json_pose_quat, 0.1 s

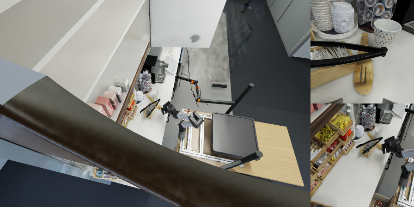R 250 -175 266, 73 -55 -42, -58 -82 6, 69. Camera 156 680 1719, 12 -53 -84, -98 -22 0
{"arm": {"position": [0.250, -0.175, 0.266], "rotation": [0.188, 0.808, -0.239, 0.505], "gripper": 0.069}}

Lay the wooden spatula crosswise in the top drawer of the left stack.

{"arm": {"position": [0.255, -0.181, 0.266], "rotation": [0.183, 0.790, -0.261, 0.524], "gripper": 0.070}}
